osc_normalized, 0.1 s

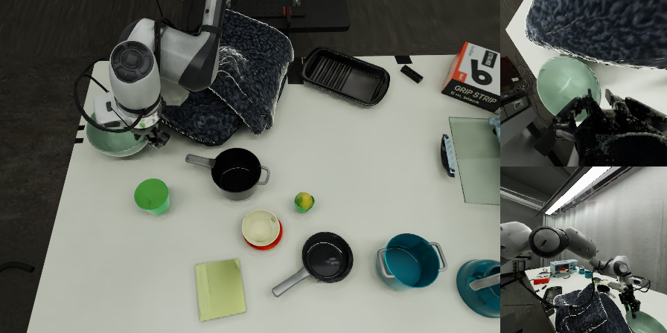R 672 -327 62, -15 -24 -96, 48 83 -28, 38. Camera 1139 -56 821, -45 0 -89, 2 100 -1

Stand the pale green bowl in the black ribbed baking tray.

[-0.003, 0.002, 0.002, -0.007, -0.004, -0.001, 1.00]
